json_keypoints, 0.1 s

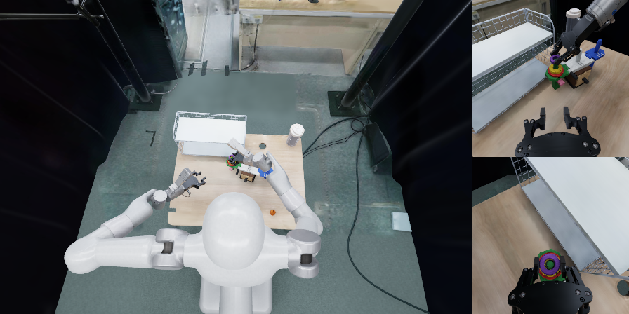R 490 36 179, 38 58 -72, 84 -54 1, 35. L 364 195 216, 62 -63 -47, -71 -70 0, 31. Camera -17 -4 1415, 38 2 -92, 3 -100 -1
{"right": {"points": [444.6, -34.0, 265.5, 467.1, 50.9, 179.2, 513.2, 21.3, 179.6]}, "left": {"points": [289.4, 270.1, 272.4, 345.5, 176.7, 216.0, 382.0, 212.8, 216.0]}}

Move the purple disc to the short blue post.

{"right": {"points": [439.8, -48.7, 292.6, 477.7, 27.3, 207.2, 494.5, 16.6, 207.4]}, "left": {"points": [289.4, 270.1, 272.4, 345.4, 176.7, 215.8, 382.2, 213.1, 215.8]}}
